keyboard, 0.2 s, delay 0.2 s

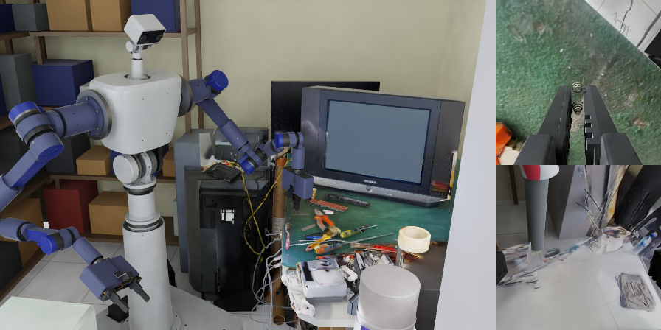R -309 811 1122, 73 46 -50, -43 -26 -87, 82. L 193 820 1764, 0 100 0, -53 -1 85, 6. Base. Camera 864, 0 34 94, 100 0 0

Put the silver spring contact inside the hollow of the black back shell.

L> d84 r7 w31 k1 q10 l2 x5
